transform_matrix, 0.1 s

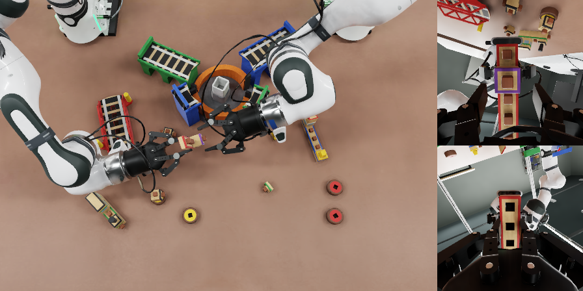R 560 -83 212, -29 95 13, -90 -31 29, 31. L 550 -27 233, 22 -90 -37, 90 34 -27, 57. Camera 859 22 1059, -33 -1 -94, 0 100 -1
right matrix: -0.314 -0.904 -0.289 0.560 0.033 -0.315 0.949 -0.083 -0.949 0.288 0.129 0.212; gripper: 0.031
left matrix: -0.365 0.904 0.224 0.550 0.277 0.336 -0.900 -0.027 -0.889 -0.267 -0.373 0.233; gripper: 0.057

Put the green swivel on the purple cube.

right matrix: -0.314 -0.904 -0.291 0.560 0.038 -0.319 0.947 -0.080 -0.949 0.286 0.134 0.214; gripper: 0.000
left matrix: -0.279 0.935 0.220 0.539 0.348 0.312 -0.884 0.015 -0.895 -0.170 -0.413 0.248
